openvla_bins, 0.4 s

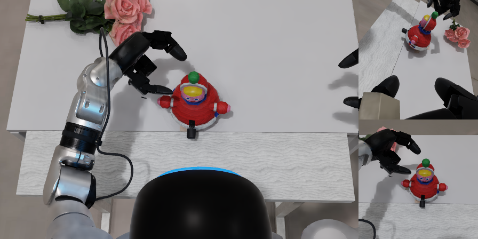R 287 -64 693, -79 9 60, -18 -98 -8, 49, tips -12 47 129, -16 105 126, -48 36 55. L -8 -88 757, 91 39 12, 33 -89 33, 62, tips 24 48 125, 22 119 131, 51 47 52. Camera 845, -6 -35 -93

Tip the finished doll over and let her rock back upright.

128 128 128 128 128 128 145 128 128 128 128 128 128 128 128 128 133 135 132 135 91 120 183 128 128 128 128 128 128 128 128 128
